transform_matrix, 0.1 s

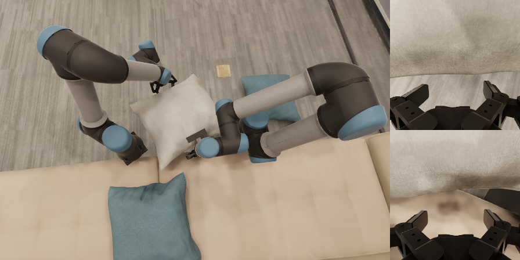R -89 -46 526, 18 6 -98, 33 -94 1, 85. L 302 88 437, -55 -20 -81, -33 94 -1, 85. Camera -294 10 1534, 30 -5 -95, -15 -99 0
right matrix: 0.927 0.328 0.184 -0.089 0.323 -0.945 0.058 -0.046 0.192 0.005 -0.981 0.526; gripper: 0.085
left matrix: -0.764 -0.333 -0.553 0.302 -0.265 0.943 -0.201 0.088 0.589 -0.007 -0.808 0.437; gripper: 0.085

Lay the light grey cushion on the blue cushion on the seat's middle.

right matrix: 0.927 0.305 0.218 -0.105 0.292 -0.952 0.089 -0.047 0.234 -0.019 -0.972 0.531
left matrix: -0.779 -0.309 -0.546 0.283 -0.265 0.951 -0.161 0.082 0.569 0.019 -0.822 0.454
